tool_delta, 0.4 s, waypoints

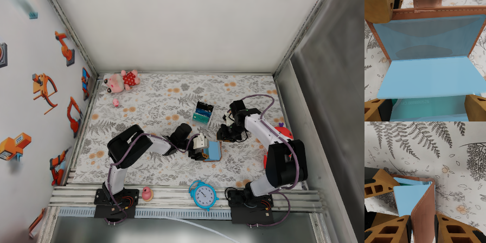R 183 869 380, -37 93 0, 93 37 -4, 21. L 111 920 347, 88 48 -3, -4 1 -100, 66. Camera 946, -1 87 48, 100 1 0

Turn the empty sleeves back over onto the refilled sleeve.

R498498496500499500499 L500500500500500500501
